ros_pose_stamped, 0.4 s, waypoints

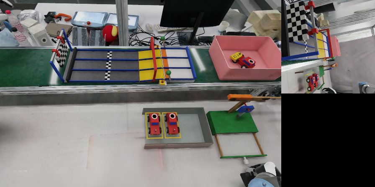R 223 -599 12, 43 21 -88, -2 -97 -24, 0, tips -21 131 184, -19 145 187, -17 126 121, -38 126 106, -58 118 91. L 772 412 476, 5 -99 15, 100 5 0, 55, tips 6 101 198, 2 170 198, 8 123 121, 30 123 107, 51 116 93. Camera 183 -26 823, 52 -8 -85, -7 -100 5
right_pose: {position: {x: 0.2227, y: -0.5992, z: 0.0124}, orientation: {x: -0.969, y: 0.037, z: -0.218, w: 0.115}}
right_gripper: {position: 0.0000}
right_thumb: {thumb_x: -0.0212, thumb_y: 0.1312, thumb_z: 0.1836}
right_index: {index_x: -0.0195, index_y: 0.1450, index_z: 0.1870}
right_middle: {middle_x: -0.0167, middle_y: 0.1260, middle_z: 0.1213}
right_ring: {ring_x: -0.0381, ring_y: 0.1256, ring_z: 0.1064}
right_little: {little_x: -0.0583, little_y: 0.1184, little_z: 0.0907}
left_pose: {position: {x: 0.7716, y: 0.4119, z: 0.4761}, orientation: {x: 0.447, y: 0.472, z: -0.525, w: 0.549}}
left_gripper: {position: 0.0554}
left_thumb: {thumb_x: 0.0060, thumb_y: 0.1007, thumb_z: 0.1978}
left_index: {index_x: 0.0022, index_y: 0.1699, index_z: 0.1985}
left_middle: {middle_x: 0.0075, middle_y: 0.1235, middle_z: 0.1207}
left_ring: {ring_x: 0.0299, ring_y: 0.1231, ring_z: 0.1072}
left_little: {little_x: 0.0510, little_y: 0.1160, little_z: 0.0928}

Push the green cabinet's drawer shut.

right_pose: {position: {x: 0.2608, y: -0.5997, z: 0.0129}, orientation: {x: -0.968, y: 0.037, z: -0.218, w: 0.115}}
right_thumb: {thumb_x: -0.0212, thumb_y: 0.1311, thumb_z: 0.1837}
right_index: {index_x: -0.0194, index_y: 0.1442, index_z: 0.1865}
right_middle: {middle_x: -0.0166, middle_y: 0.1261, middle_z: 0.1212}
right_ring: {ring_x: -0.0381, ring_y: 0.1256, ring_z: 0.1063}
left_pose: {position: {x: 0.7717, y: 0.4119, z: 0.4763}, orientation: {x: 0.447, y: 0.472, z: -0.525, w: 0.550}}
left_gripper: {position: 0.0585}
left_thumb: {thumb_x: 0.0060, thumb_y: 0.1010, thumb_z: 0.1977}
left_index: {index_x: 0.0024, index_y: 0.1690, index_z: 0.1983}
left_ring: {ring_x: 0.0298, ring_y: 0.1231, ring_z: 0.1071}
